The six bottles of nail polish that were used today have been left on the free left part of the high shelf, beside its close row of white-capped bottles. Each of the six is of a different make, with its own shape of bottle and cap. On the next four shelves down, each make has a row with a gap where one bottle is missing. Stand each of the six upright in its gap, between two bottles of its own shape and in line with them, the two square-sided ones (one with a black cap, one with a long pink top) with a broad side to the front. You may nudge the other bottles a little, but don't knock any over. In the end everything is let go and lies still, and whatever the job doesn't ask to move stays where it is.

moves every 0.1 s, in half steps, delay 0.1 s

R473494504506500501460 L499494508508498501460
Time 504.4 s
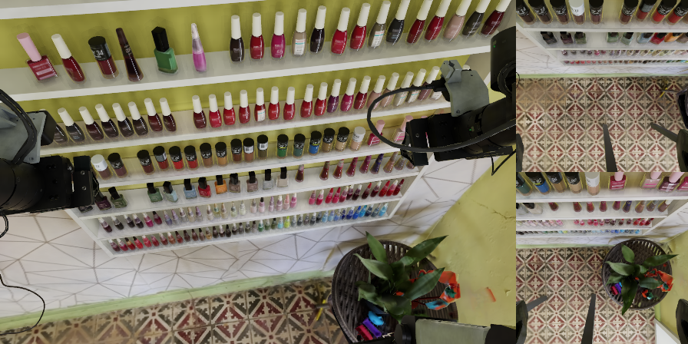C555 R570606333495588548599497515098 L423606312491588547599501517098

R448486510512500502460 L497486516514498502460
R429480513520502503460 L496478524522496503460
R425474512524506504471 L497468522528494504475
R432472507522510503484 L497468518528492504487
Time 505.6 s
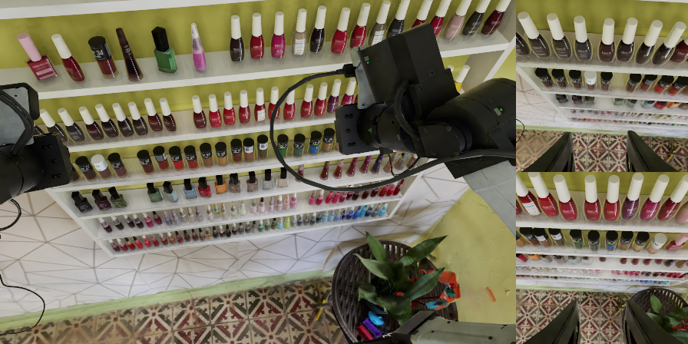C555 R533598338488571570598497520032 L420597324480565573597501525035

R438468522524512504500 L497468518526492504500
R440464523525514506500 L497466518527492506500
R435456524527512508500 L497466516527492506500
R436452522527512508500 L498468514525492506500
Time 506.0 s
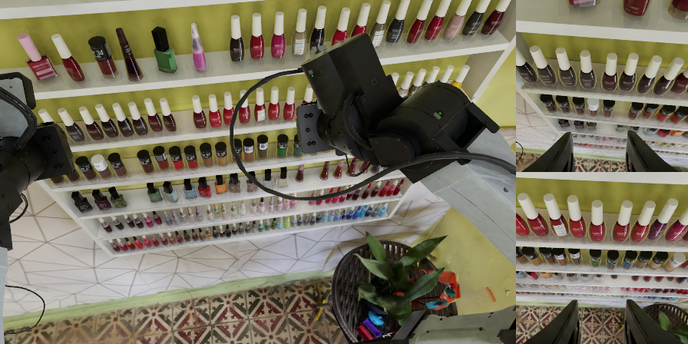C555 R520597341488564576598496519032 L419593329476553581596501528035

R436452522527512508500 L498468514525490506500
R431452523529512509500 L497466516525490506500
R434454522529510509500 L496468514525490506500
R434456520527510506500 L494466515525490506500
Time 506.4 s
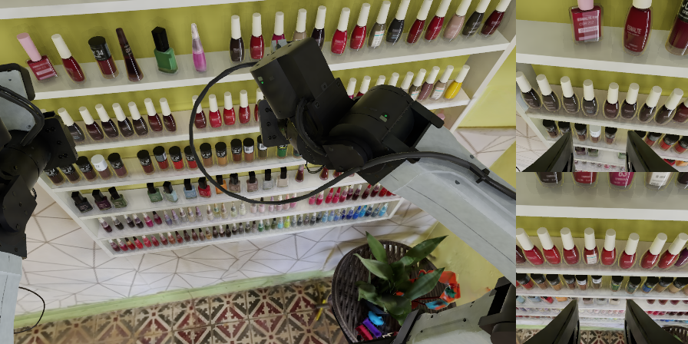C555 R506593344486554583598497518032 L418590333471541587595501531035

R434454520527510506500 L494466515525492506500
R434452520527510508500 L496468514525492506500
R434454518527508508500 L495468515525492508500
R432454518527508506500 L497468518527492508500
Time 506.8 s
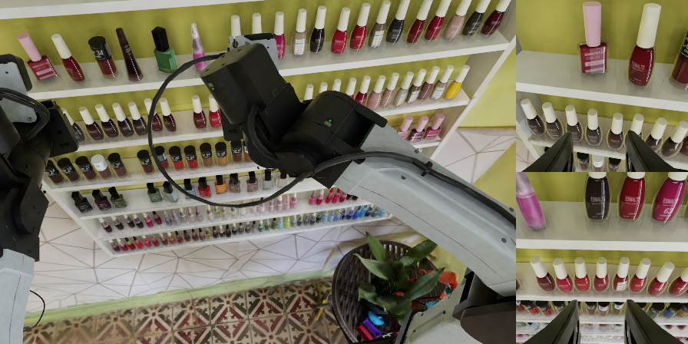C555 R493589347485543589598498517032 L416586337466527590594501535035

R437456516524506504500 L495468517525492508500
R442462519522506501500 L493474519521492507500
R452464521520506503500 L492476523519492507500
R460466520518506503500 L492484525515492506500
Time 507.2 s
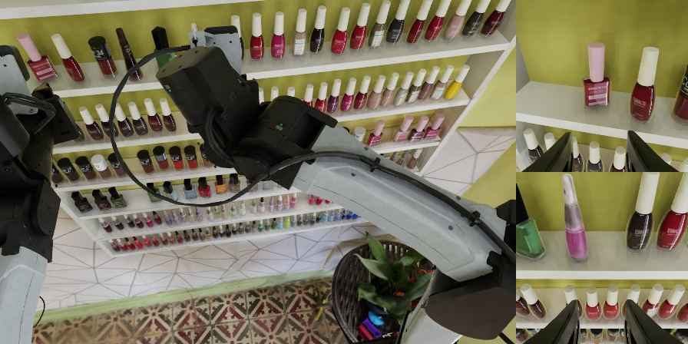C555 R481586350485533593599499516032 L415580341462512592592500538035

R469468517516504501500 L494492523512494504500
R479472517512504500500 L493494521508496503500
R489476518508504499500 L493494517506496503500
R495478519506504503500 L495494515
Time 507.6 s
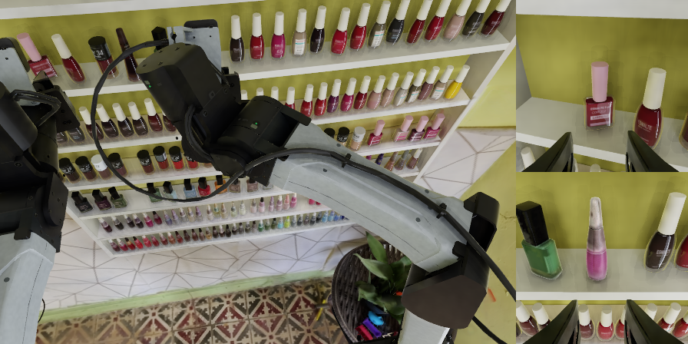C555 R475584354485528595599498516032 L413579345459505591591500541035

R497480520506504503500 L494490513
R497482520506502503500 L496488512
R498482524506504503500 L494482511506500503500
R498482524506502503500 L494474511508500503500
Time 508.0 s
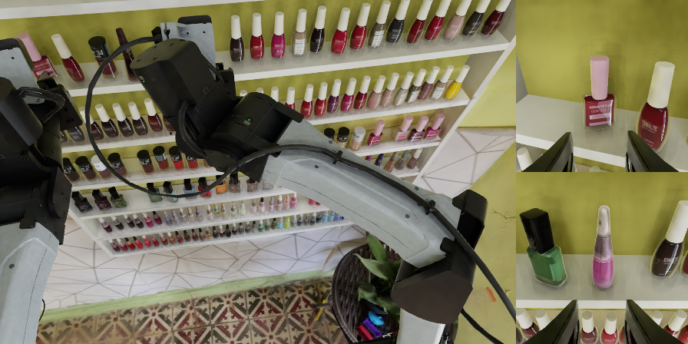C555 R474583355486527595599497516032 L412581347459507591591500541035

R499482518506502503500 L497472508508500503500
R500484512 L499470504508500503500
R499484508 L500464498510500504500
R499484508 L500462498510500504500
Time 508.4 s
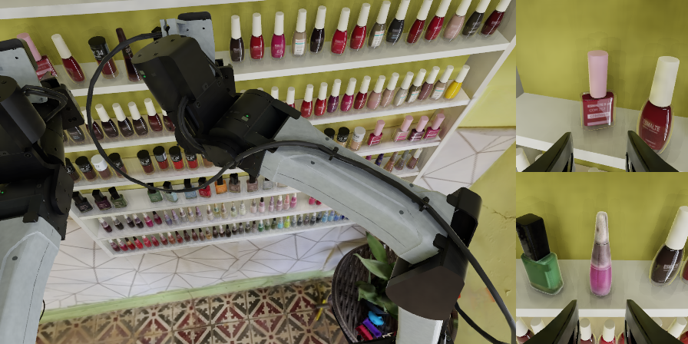C555 R474583357487526596599497515032 L412583349459508591591500541035

R499484508 L500464498510500504500
R499484508 L500464498510500504500
R499488506 L500468498508500503500
R501492504 L500476498
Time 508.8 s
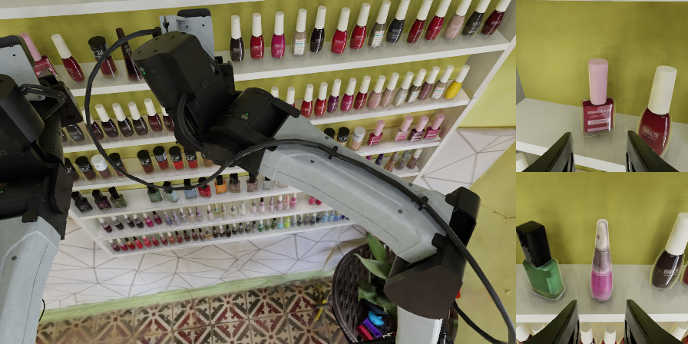C555 R474582358486525596599498515032 L412580349459505591591500541035

R500496502 L500486498
L500494498
hold
hold
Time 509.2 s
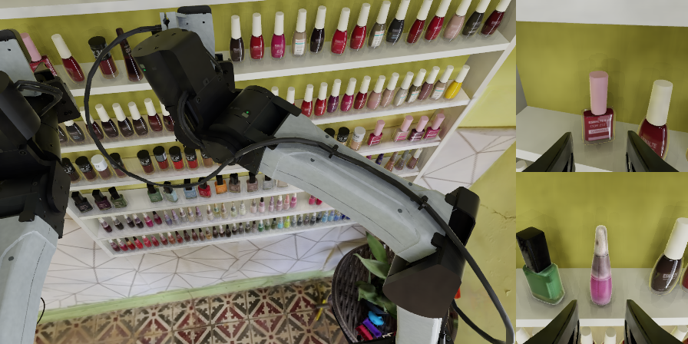C555 R474581358486524596599498514032 L412578349459503591591500541035

hold
R498500514 L491498521
R497502530498500502500 L481498542
R496504540 L475504555
R494508538 L476514551
R491510529 L481508542
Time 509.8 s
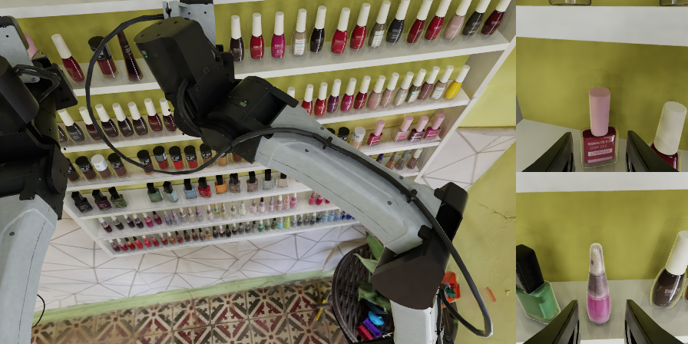C555 R474580363488523596599500513032 L409577355458503591591500542035

R491508517496496497500 L488502526
R494508513497496495500 L490500523
R494506511 L491502521
R496506512 L490506523
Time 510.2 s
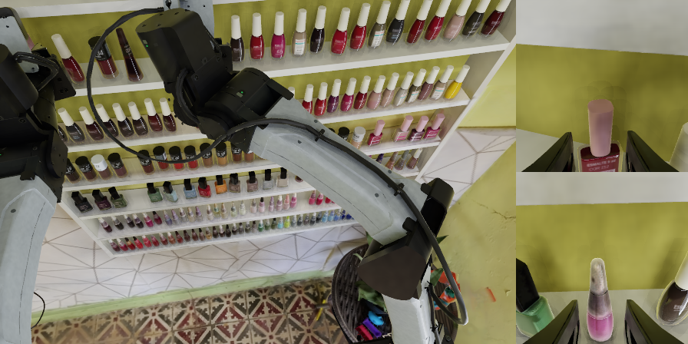C555 R473580367487523596599500513032 L407577360458503590591500542035

R496508512 L491508521
R496510512 L493508521
R496510512 L493506519
R494510509 L493506517
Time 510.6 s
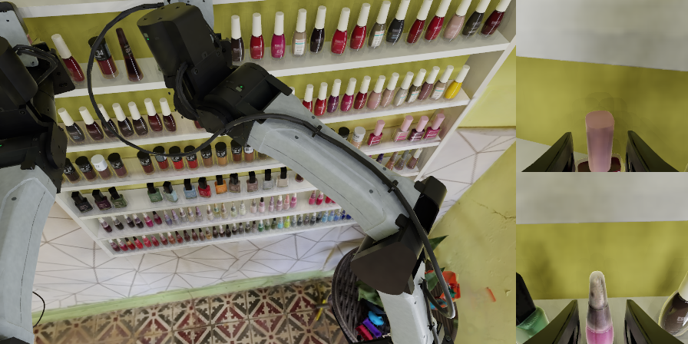C555 R473580370487523596599500513032 L406577363458503591591500542035

R495510505 L494506513
R496510501 L495506507
R498508500 L497506506
R498508498 L497506504
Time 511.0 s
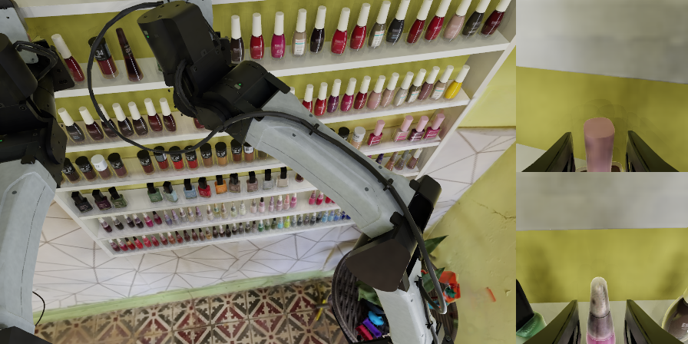C555 R472580371487524596599500513032 L405577364458503591591500542035

R498508500 L497506504
R498508500 L497506504
R498506500 L499506504
L499506504
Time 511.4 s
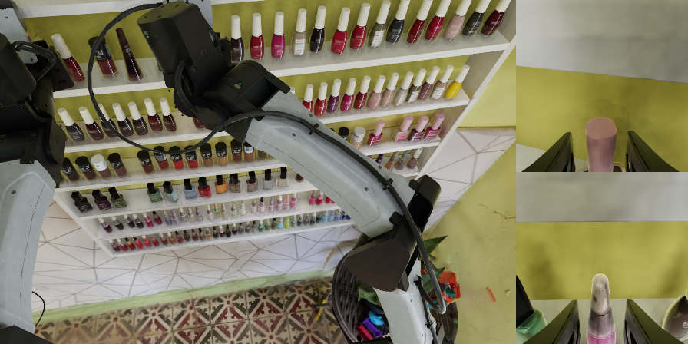C555 R472581370487525596599499514032 L405577364458503591591500542035

hold
hold
hold
hold
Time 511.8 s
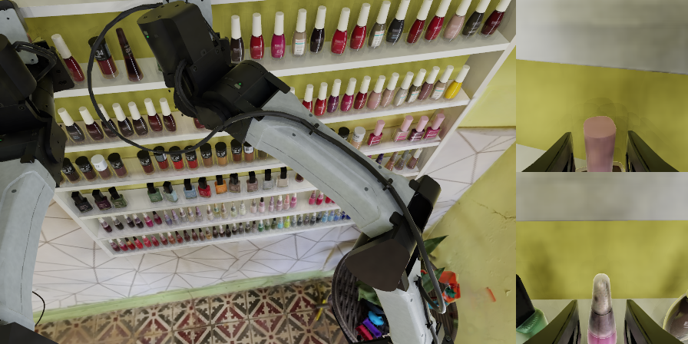C555 R472581370486525596599499514032 L405578365459503591591500541035

R500502500500500500495 L500500500500500502495
R500502500500500500495 L500500500500500502495
R500502500500500500490 L500502500500500502490
R502502500500500500490 L500502500498500500490
R500502500500500500490 L500504500498500500490
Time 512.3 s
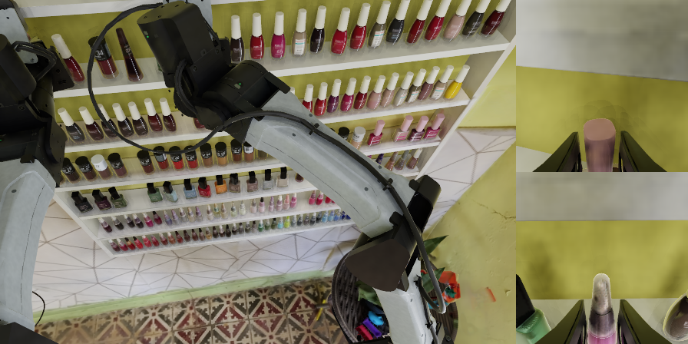C555 R472581370486525596599499514021 L405577365459503591591500541024

R502500500500500500491 L500504500498500500490
R502496498502500502492 L500504500498500500491
R502496498502500502495 L500504500498500500492
R502498498500500500495 L500504500498500500495
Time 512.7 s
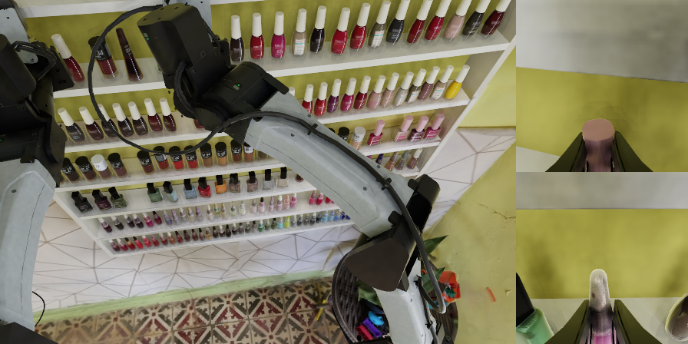C555 R472582371486525596599499514016 L405577365459502591591500541017

R505498497500500500505 L500502500498500500495
R505480485 L505492497498500500505
R502464474 L509482493
R507466446 L508478477
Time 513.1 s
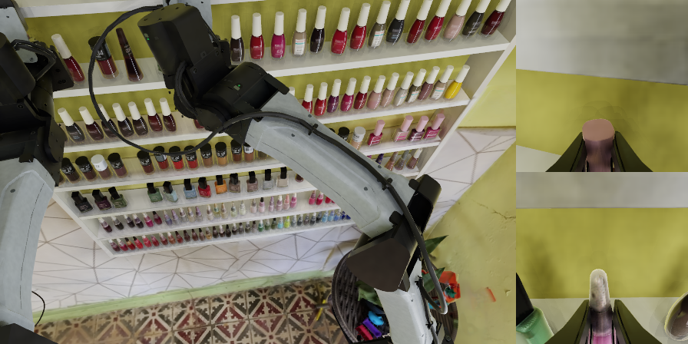C555 R473582370487526596599498514016 L405577364459504591591501541017

R509470429505500507500 L508474463
R511482417503502507500 L510472451
R527498429503506509500 L512472439506500501500
R538524451505510509500 L513482429
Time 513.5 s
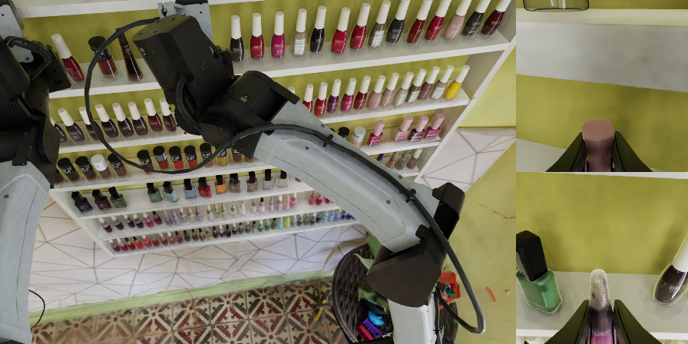C555 R473582360485528595598495517016 L406575361459505591591501541017

R544542465503512509500 L513496429
R546548477503512507500 L528502442502504500500
R545544485503512509500 L540504452
R548546493503512509500 L549506457500508500500
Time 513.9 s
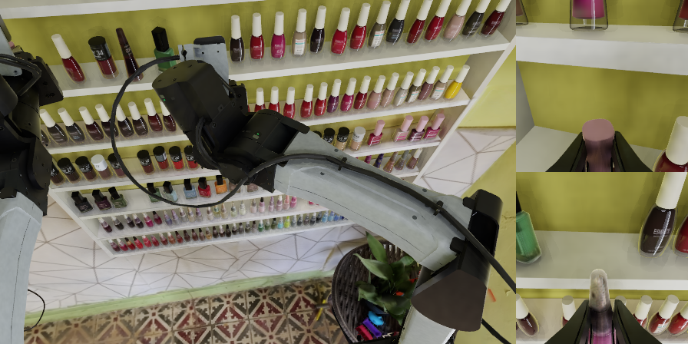C555 R479594356488529595599495514016 L408573351458503591591501542017

R535522495505512509500 L539506470500506500500
R535524499505512509500 L546504479500508500500
R538530502504512511500 L555508485500510500500
R546544503504512511500 L565512486498510500500
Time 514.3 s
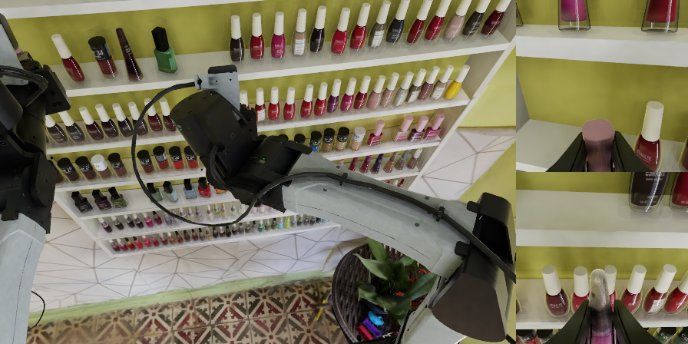C555 R483604355490530595599494512016 L414572348463503593593501537017

R548548504503512509500 L563510486500508500500
R544552503503512509500 L561506487500508500500
R542550505503512509500 L558508489500508500500
R542552505503512509500 L558508491500506500500
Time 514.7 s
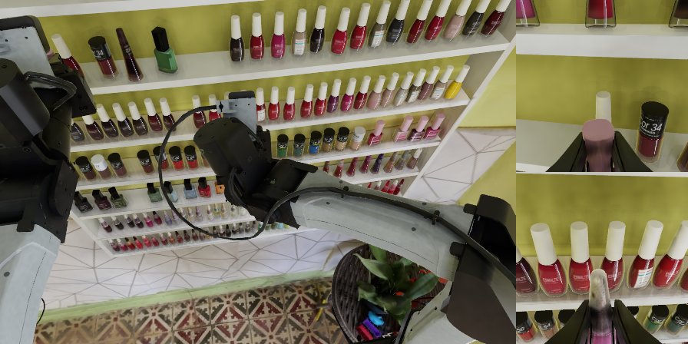C555 R490617355494531595599495509016 L424573348470503595595501530017

R542552505503512509500 L558510493500506500500
R540552502503510509500 L556510493500506500500
R540552504503510509500 L554510492500506500500
R538552504503510509500 L556508493500506500500
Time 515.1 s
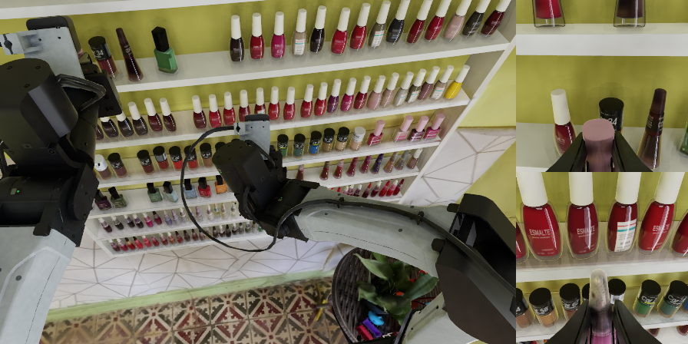C555 R496631356498532595600495504016 L434573349476504597597501524017

R536554506503510509500 L556508495500506500500
R534562505501508508500 L556508495500506498500
R533572507499508506500 L555508497500506498500
R531582507497508504500 L555508501500506498500
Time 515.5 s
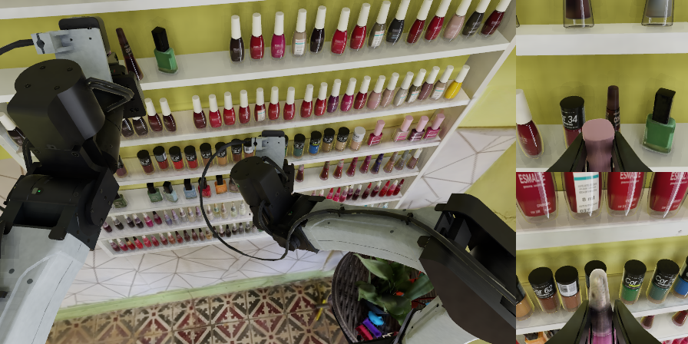C555 R503640356501531595600498500016 L444573349482504598598501518017

R529588507496508501500 L554510503500508498500
R529588507498506502500 L556508505500508498500
R529586507498506502500 L556502503502508498500
R532588505496506501500 L558496503505506497500
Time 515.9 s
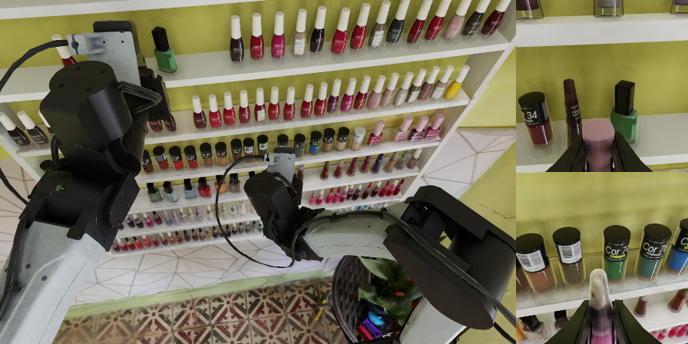C555 R509654357504532595600498497016 L454575350489506599599502511017

R530586505496506499500 L556492503505506497500
R530584505496508501500 L555488501505506497500
R530586505496508501500 L550482502507506495500
R532586505496508501500 L550476502509506495500
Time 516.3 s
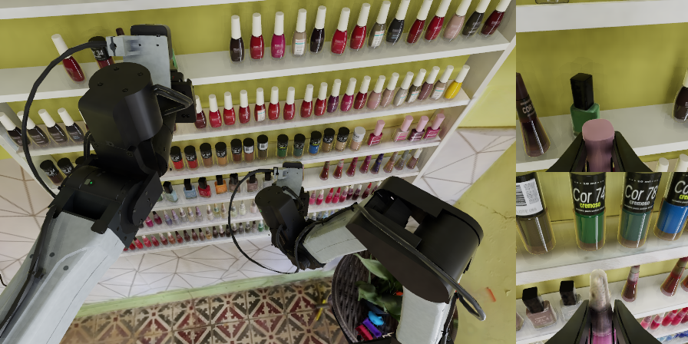C555 R515667357507534594600497493016 L464578351494507600600503505017

R534586505498506502500 L548476504509506495500
R534586505498506502500 L543478509507506495500
R534588503496506501500 L536478514507504495500
R532590503494506501500 L534478516507504495500
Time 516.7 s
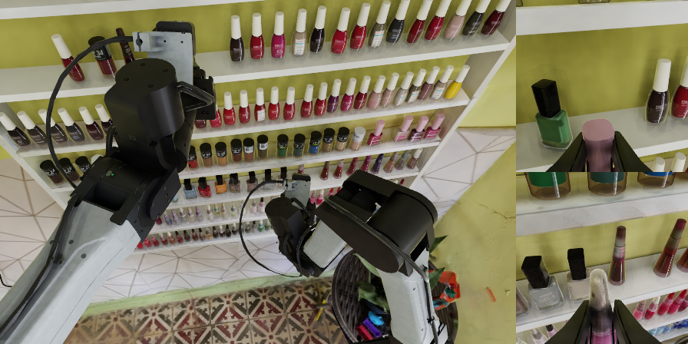C555 R521681358510534593599498490016 L471577354499507600600503501017

R532588503496506501500 L521478518507502495500
R532586505496506501500 L507478519507500495500
R532586505498506502500 L501476520507500495500
R529582509499506504500 L498476512507500495500
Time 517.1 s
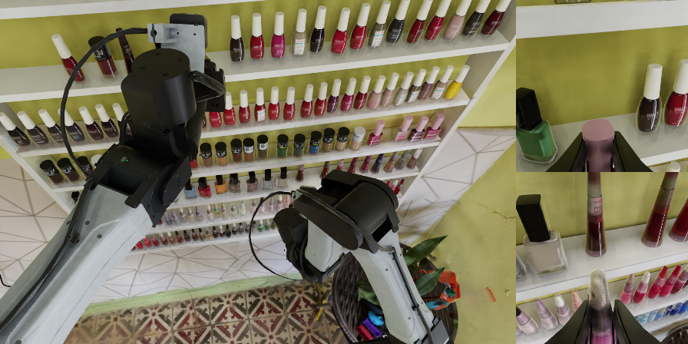C555 R528695358514537592599497486016 L474578358500507600600503499017

R526582512499506504500 L499478504507500495500
R524580514499506504500 L498478498509500495500
R521572518500506502500 L500476498509500495500
R517562519 L500480498507500495500
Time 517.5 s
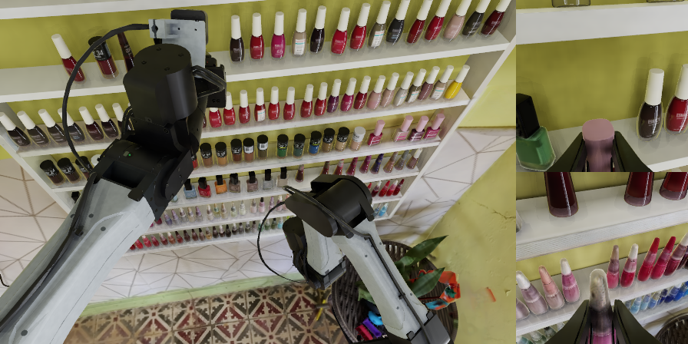C555 R534709359517539590598497483016 L474577359500506600600503500017

R511550520 L500484498505500495500
R509542518504502503500 L500484498505500497500
R504530513 L498486498
R499520518 L500492498
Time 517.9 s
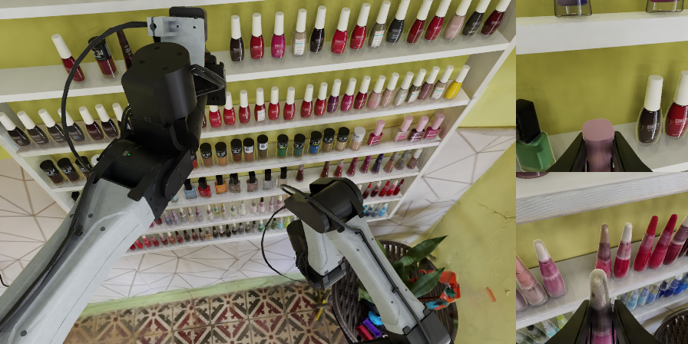C555 R537717360519540590598497481016 L474576359500505600600502500017

R494512523 L500496498
R494510527506500503500 L500496498
R496512524
R499514520
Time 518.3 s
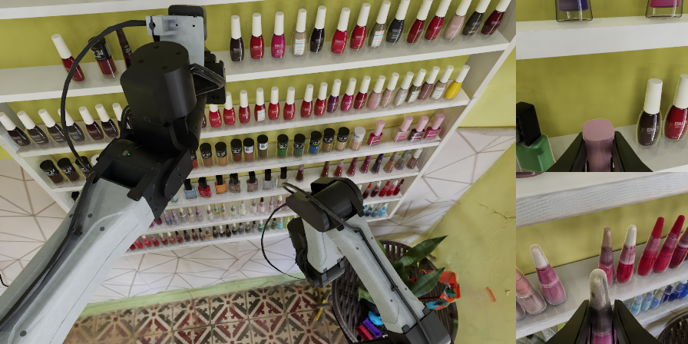C555 R537718364518538590598499481016 L474575359500504600600502500017

R497512520502502498500
R497514520
R498514512
R501512506
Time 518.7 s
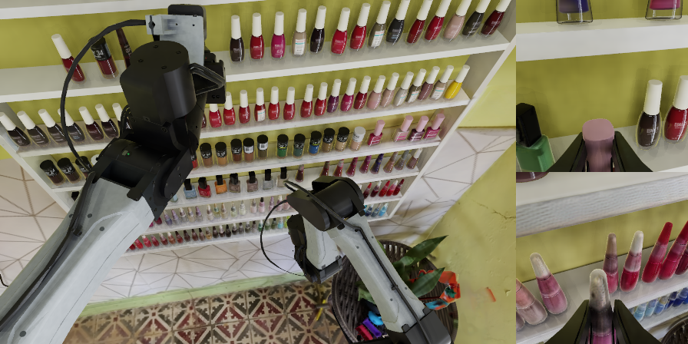C555 R536719366519538591598499480016 L474575359500504600600502500017

R502512502
R499510504
R499510504
R499510504
R502508502
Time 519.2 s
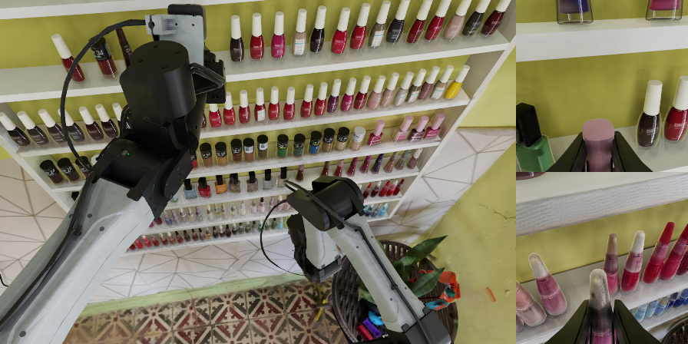C555 R536719367519538591598498480016 L474575359500504600600501500017

R502504500
hold
hold
hold
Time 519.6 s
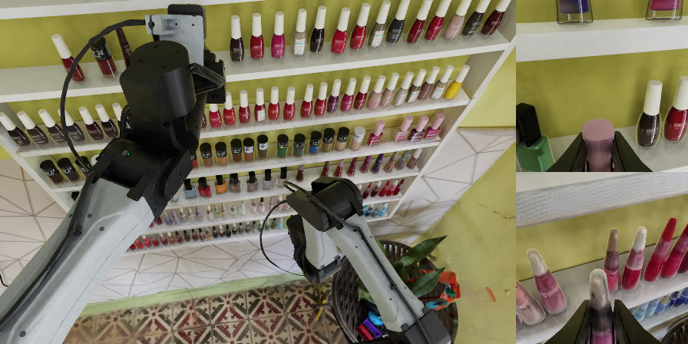C555 R536720367519538591598498480016 L474575359500504600600501500017

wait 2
R498500512506500499500 L498500512
R496500526512502498500 L496498526500502498500
R493498541515500496500 L495502544
R492496547515500496500 L495514556
R494494538511500498500 L500520549
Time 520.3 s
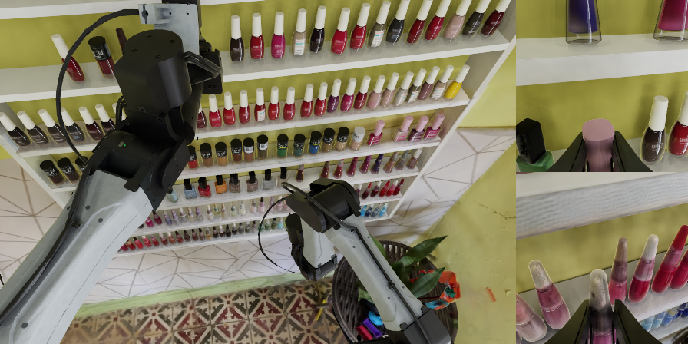C555 R535721372520532593598499480016 L473572362500502600600500500017

R495496532509500497500 L501520543
R496500528509498497500 L502514537
R496502526509500497500 L501514535
R497500518 L502516529
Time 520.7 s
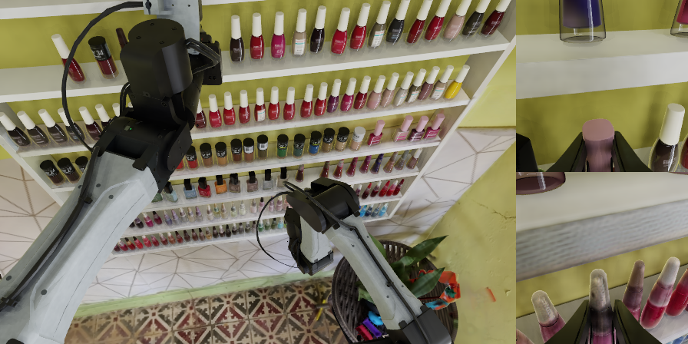C555 R534721377520527594598499479016 L473573368500503600600500500017

R496502514 L500520524
R498504512 L501524520
R499508508 L501526520
R499512504 L501534516
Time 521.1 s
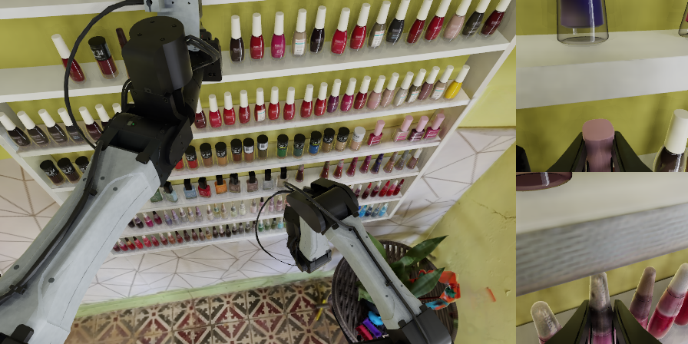C555 R534722379521525595598498479016 L472573370501502600600500499017

R497514504 L501544516
R498510502 L502546514493500503500
R500504502 L502552514491500503500
L502554514491500505500
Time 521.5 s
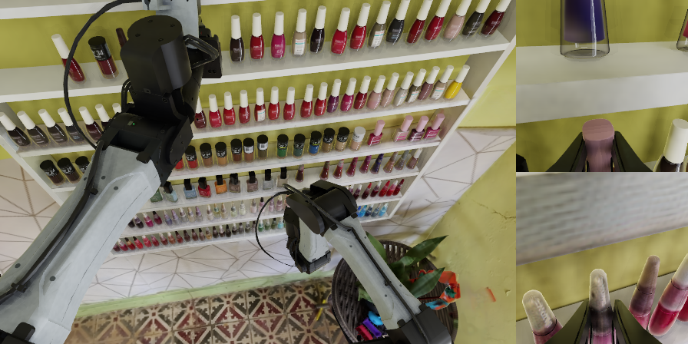C555 R534724380521525594598498479016 L472572370501499600600499499017

L502552514491500505500
L502550514489500504500
R497498504 L502550514489500504500
L500544512491500505500
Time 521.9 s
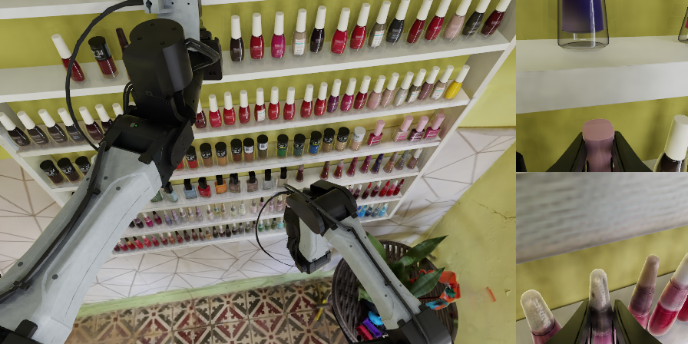C555 R534724380521525594598498479016 L473574371501500600600499499017

L501530508493500503500
L499512504
hold
hold
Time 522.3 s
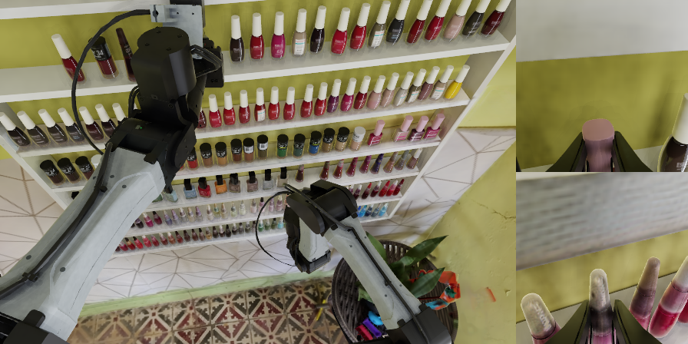C555 R534724380521525594598498479016 L473578372501503600600500499017

R498500500502498500514 L500500500500500500514
R498500500502498500506 L500500500500500500513
L500500500500500500508
hold
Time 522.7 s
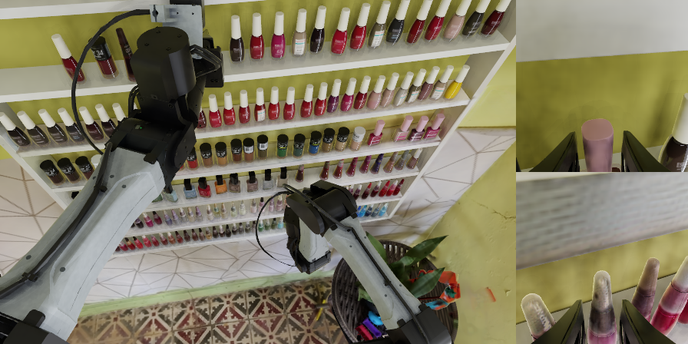C555 R534724380521524595598498479024 L473578372501503600600500499029

hold
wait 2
R495492493 L503482484
R492484487 L505466468
R493478479 L506462440500502500500
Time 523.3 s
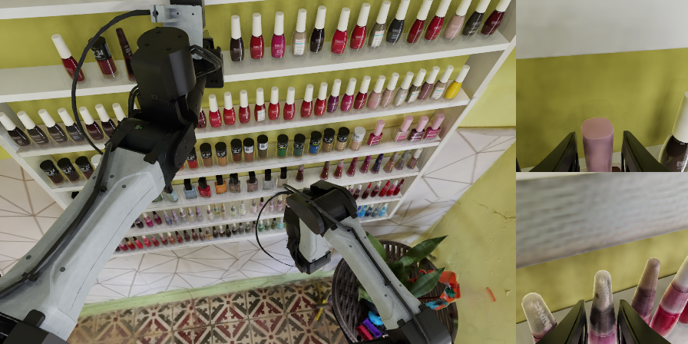C555 R534724380521524595598498479023 L473580372501505600600501499029

R494470475498500502500 L502448413507502497500
R489462478 L503444395509502495500
R487454478501500506500 L478468407500506498500
R490456472499502508500 L453494428492510501500
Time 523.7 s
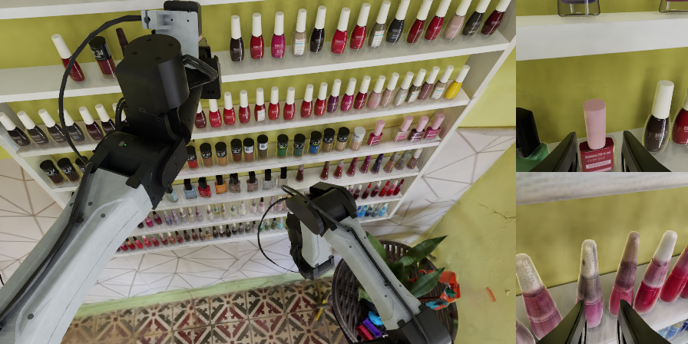C555 R536725374520529594598495481023 L472575361503505600600501497029

R493462467499504508500 L441508440488516500500
R495466467498504510500 L439506454488520500500
R497470469497504508500 L453502464490526500500
R498470473499506508500 L468500475492526501500
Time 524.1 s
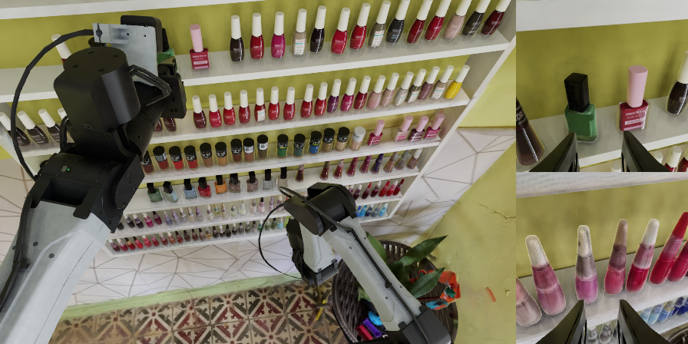C555 R536724368519533592598495482023 L460578353506514599600501494029

R495470481501506508500 L481500479494526501500
R494472485501506506500 L491492478496524501500
R496472487501506506500 L502484488500520502500
R497472491501506506500 L509474497504514503500
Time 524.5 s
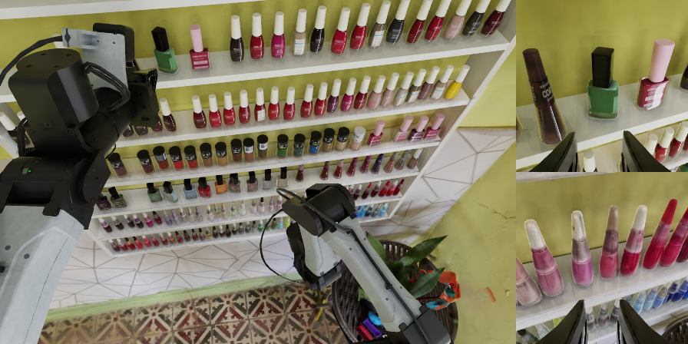C555 R536724363518537591598496482023 L453582352514522597599499486029

R497470493503506505500 L512470504506510503500
R495472493503504505500 L507472509506508503500
R495472493503504505500 L502474511506506503500
R495472493503504505500 L500472512506504503500
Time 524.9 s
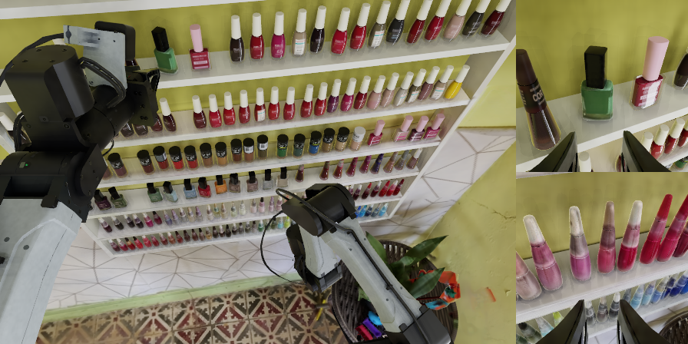C555 R536724362518538591598496482023 L454583353519523596598499481029

R495470495503504505500 L501468508506504503500
R492470499503504505500 L502468502506504503500
R491470503505504505500 L502468498508502503500
R491472505505504505500 L503470496508502503500
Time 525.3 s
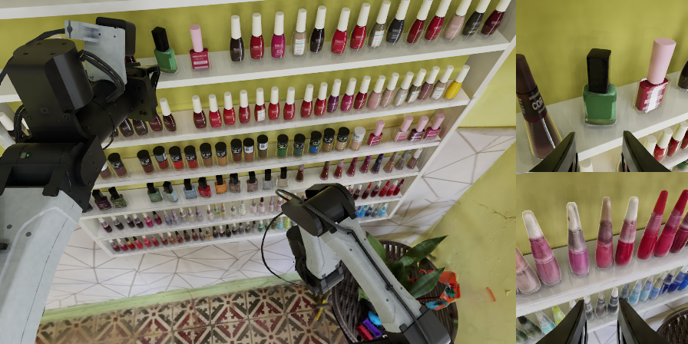C555 R537723360518539590598497482023 L454583355520523595598499480029

R493474503506504503500 L501470496506502503500
R493474503506504503500 L501472496506502503500
R495478503504504503500 L503470496506500501500
R500486502 L501476494
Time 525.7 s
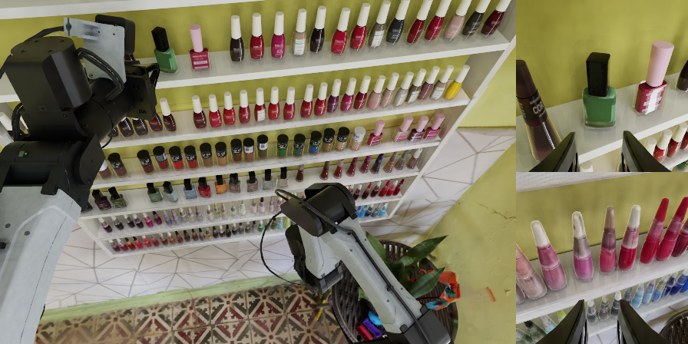C555 R536721361518538591598498481023 L454582356520522595598500479029

R502494500 L501486496
L501492496
L501494496
L500496498
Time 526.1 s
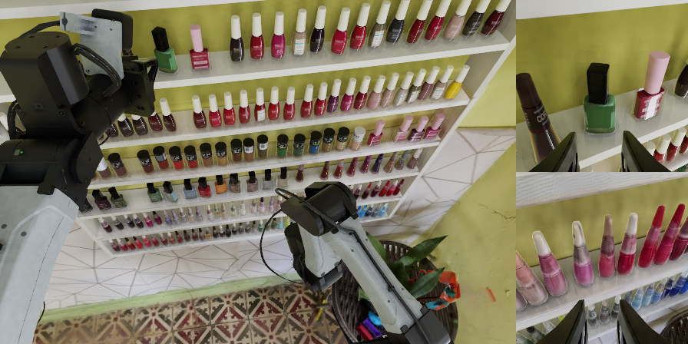C555 R536720361519537591598499480023 L454580355520521596598500479029

L500496498
L500496498
L500496498
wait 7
L482500489504490501514
